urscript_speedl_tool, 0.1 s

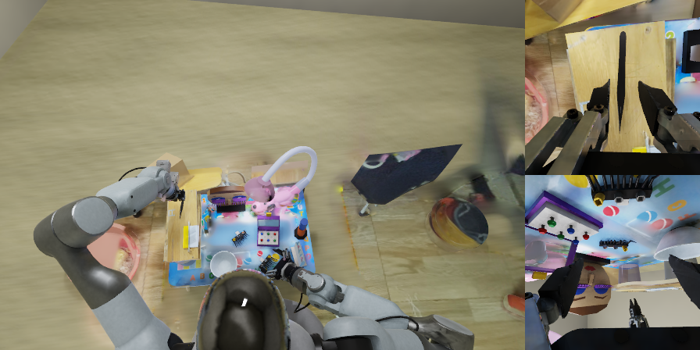R -2 1199 267, -60 63 49, -65 -2 -76, 82. L -357 1138 492, 0 98 19, 100 0 -2, 27. Camera 1288, -1 88 47, 100 1 0

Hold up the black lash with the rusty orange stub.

speedl(in_tool([-0.065, -0.001, 0.081, 0.00, -0.06, 0.34]), a=5) # right
rq_move(28) # right
speedl(in_tool([0.000, 0.000, 0.000, 0.00, 0.00, 0.00]), a=5) # left
rq_move(178) # left
